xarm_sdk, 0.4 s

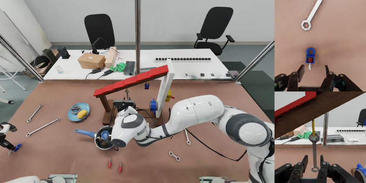R 515 77 289, 94 -2 -34, -3 -100 0, 31. L 238 931 75, -21 7 -97, -33 -94 0, 52. Camera 69 1 930, 63 0 -78, 0 -100 0
right.set_servo_cartesian([515.0, 77.3, 288.6, -179.9, -69.9, -1.6])
right.set_gripper_position(311)
left.set_servo_cartesian([238.2, 931.4, 75.4, 179.9, 13.0, -19.3])
left.set_gripper_position(519)

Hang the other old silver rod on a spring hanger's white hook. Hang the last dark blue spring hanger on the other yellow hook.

right.set_servo_cartesian([515.1, 77.0, 288.9, -180.0, -69.9, -1.5])
right.set_gripper_position(315)
left.set_servo_cartesian([242.2, 948.3, 52.2, 180.1, 13.8, -21.3])
left.set_gripper_position(517)
